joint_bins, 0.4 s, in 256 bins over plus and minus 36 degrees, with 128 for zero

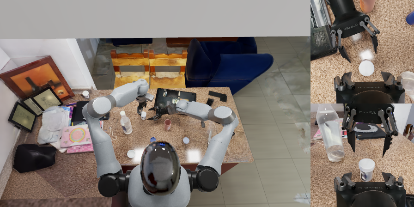R joints -150 -62 79 79 84 11 -33, 542 58 58, 10 86 -50, 99 -11 0, 79. L joints 129 74 -73 -75 -46 14 65, 549 95 97, 1 -1 -100, -90 44 -1, 78. Camera -150 23 1272, 55 -2 -84, -3 -100 0

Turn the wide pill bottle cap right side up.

130 130 127 128 129 128 125 198 128 128 128 128 128 128 128 199
